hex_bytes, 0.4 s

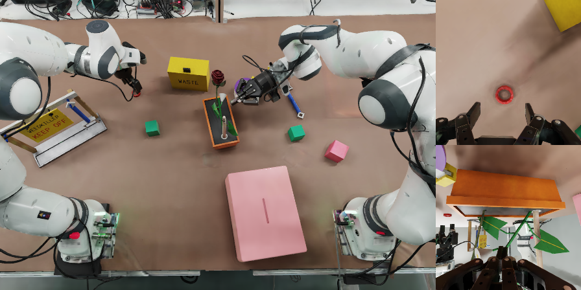R 59 891 500, -84 30 -45, 46 -1 -89, 0. L -384 985 627, -1 100 0, 78 1 -63, 72. Camera 1045, 0 94 34, 100 0 0

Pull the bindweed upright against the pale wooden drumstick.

8207AC88486D805820FFE800800800800800800296
